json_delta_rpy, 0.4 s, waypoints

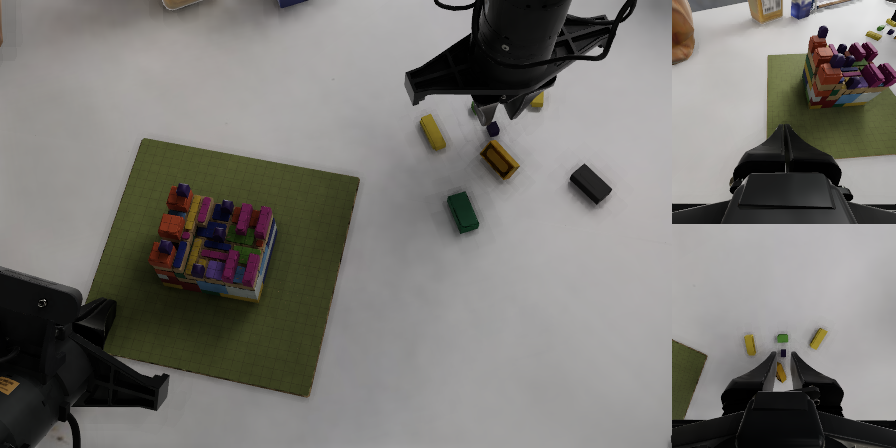R 353 -222 37, 1 0 -100, 4 -100 0, 18. L 272 132 13, 62 -40 -68, -54 -84 0, 0. Camera 8 -3 688, 39 -9 -92, -27 -96 -2

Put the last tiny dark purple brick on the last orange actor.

{"right": {"position": {"x": -1.5, "y": 1.1, "z": -23.0}, "rotation": {"roll": -0.5, "pitch": 0.1, "yaw": 0.0}, "grip": 0.19}, "left": {"position": {"x": -3.7, "y": 2.1, "z": -5.7}, "rotation": {"roll": 0.9, "pitch": 1.8, "yaw": 0.1}}}
